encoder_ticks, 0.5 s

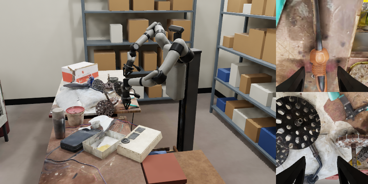R joints -55 109 -68 -140 -76 -34 -25, 299 -298 205, 38 0 -93, 0 100 0, 43. L joints -44 12 -70 -83 -55 -34 -73, 367 -75 16, 1 1 -100, 15 99 1, 42. Camera 924 1694 820, -33 -88 -34, -94 35 0
1426,3285,1278,456,1179,1660,1766,43,1552,2188,1254,1108,1424,1656,1215,42

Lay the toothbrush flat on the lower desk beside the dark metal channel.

1426,3285,1278,456,1179,1660,1766,44,1557,2186,1252,1113,1413,1649,1229,0
